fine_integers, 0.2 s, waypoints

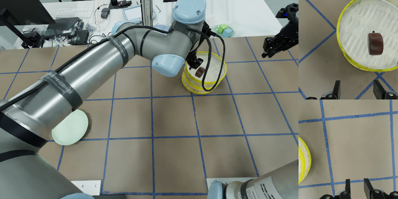R 652 -569 214, -1 -1 -100, -6 -100 1, 26. L 618 -177 213, 24 -21 -95, -66 -75 0, 54. Camera 224 -16 693, 41 3 -91, -2 -100 -5
65227,-56892,21380,31296,-1005,-223,2564,61785,-17676,21265,28017,-10570,4563,5370

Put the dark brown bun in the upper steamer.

65251,-56838,21432,31264,-1013,-105,2552,60770,-13282,22352,28031,-10555,4559,5388
